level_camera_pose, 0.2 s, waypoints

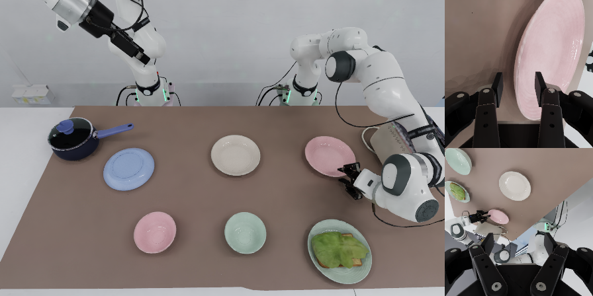R -211 427 620, 63 78 7, -41 26 87, 78. L 468 859 498, -18 68 71, -18 -73 66, 40. Camera 886, 1 81 59, 100 -1 0
R447607405563578507459526587078 L617715374482568571482427566040

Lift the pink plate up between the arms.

R447607405562578507459525588078 L616714379481569569481428567040
